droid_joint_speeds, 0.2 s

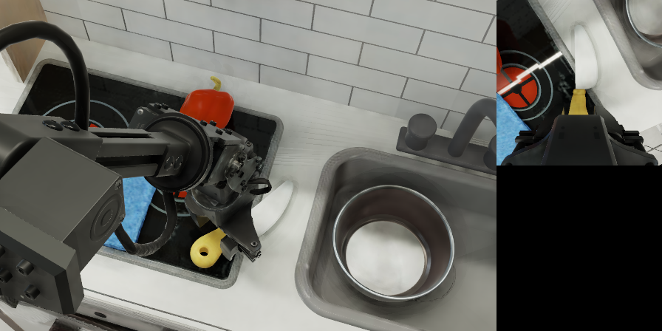R joints -12 13 45 3 30 16, 233 -47 36, 4 0 -100, -51 -86 -2, 35. Camera 6 -145 648, 43 14 -89, 30 -95 0

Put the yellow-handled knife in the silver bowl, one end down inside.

[-0.01, -0.01, -0.05, -0.01, 0.03, 0.00, 0.35]
